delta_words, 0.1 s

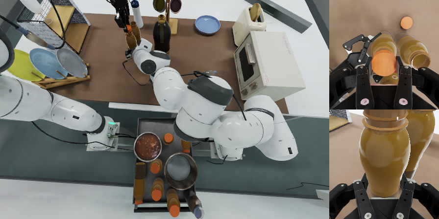R -204 613 633, -40 45 80, 89 -1 45, 61. L -205 471 630, -1 100 0, 18 0 98, 42. Camera 702, 0 95 32, 100 0 0

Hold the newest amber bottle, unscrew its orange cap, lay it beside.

R left 1 down 2 near 1 tipaway 0 close 41 L up 1 near 3 tipaway 0 close 40
